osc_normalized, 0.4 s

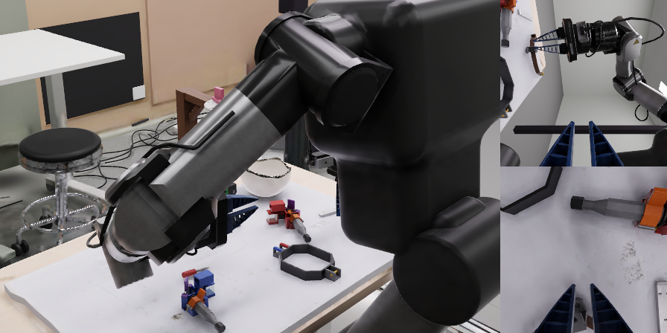R 278 -257 53, -4 30 -95, 94 -32 -14, 15. L 261 55 189, -9 -100 -3, 0 -3 100, 14. Camera -554 884 768, 65 -65 -40, -71 -70 0

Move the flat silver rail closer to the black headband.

[0.140, -0.372, -0.027, 0.067, -0.083, 0.077, 0.71, 0.000, 0.000, 0.000, 0.000, 0.000, 0.000, 0.74]
